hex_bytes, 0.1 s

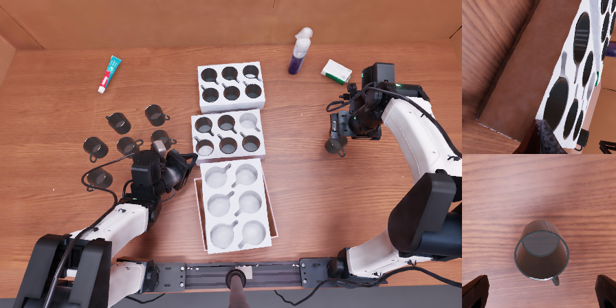R 320 688 305, 2 99 14, 100 -2 -3, 73. L -106 729 246, 53 53 66, 34 -85 41, 0. Camera 795, 0 94 33, 100 0 0

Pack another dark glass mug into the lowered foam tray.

8008008008007FA7F52EC800800800800800800FFF
